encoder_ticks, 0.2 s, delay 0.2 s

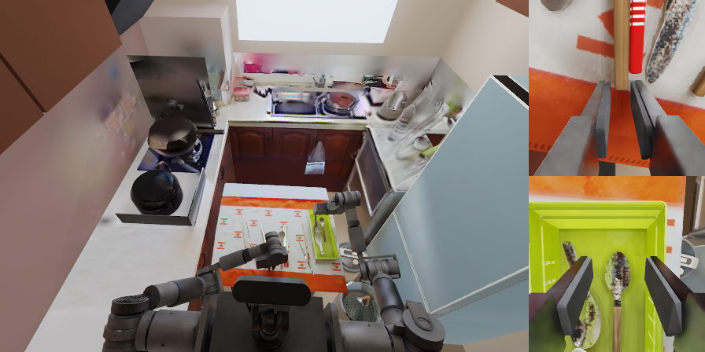R joints 151 -81 -108 -57 19 95 6, 665 -291 79, 34 2 -94, 8 -100 0, 34. L joints -117 -112 157 -81 -23 110 -92, 359 -5 20, -7 -2 -100, 27 -96 0, 13. Camera -110 5 1261, 66 3 -75, 5 -100 0
3769,1122,825,1395,2267,3132,2112,34,715,779,3839,1128,1788,3298,1006,13

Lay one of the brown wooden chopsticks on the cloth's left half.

3769,1122,825,1395,2267,3132,2112,33,711,780,3835,1131,1788,3295,1010,8
